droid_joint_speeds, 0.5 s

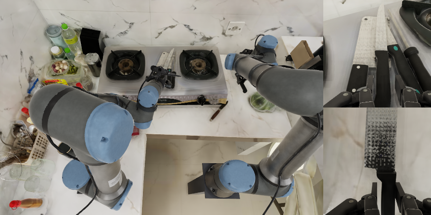R joints -95 -112 -106 -52 90 -21, 554 -490 59, 0 0 -100, 25 -97 0, 26. L joints -113 -105 -134 21 98 -1, 495 -8 154, 77 -17 -62, -28 -96 -9, 32. Camera -87 -3 941, 46 -1 -89, 1 -100 2

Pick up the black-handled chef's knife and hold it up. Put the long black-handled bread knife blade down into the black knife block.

[0.00, 0.00, 0.00, 0.00, 0.00, 0.00, 1.00, 0.00, -0.03, 0.00, 0.03, 0.00, 0.00, 0.63]
